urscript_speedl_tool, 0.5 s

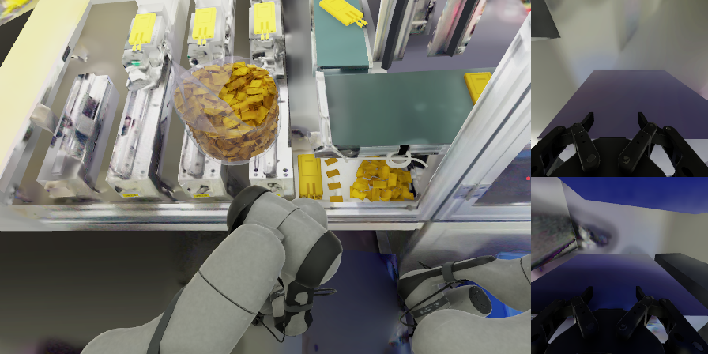R 350 1280 211, -28 96 2, -3 1 -100, 88. L 6 1274 236, 41 91 -3, 8 0 100, 88. Camera 1558, -7 85 52, 100 9 0

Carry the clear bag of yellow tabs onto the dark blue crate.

speedl(in_tool([0.049, 0.000, -0.041, 0.00, 0.01, 0.00]), a=5) # right
rq_move(0) # right
speedl(in_tool([0.049, 0.000, -0.047, 0.00, 0.03, 0.00]), a=5) # left
rq_move(0) # left
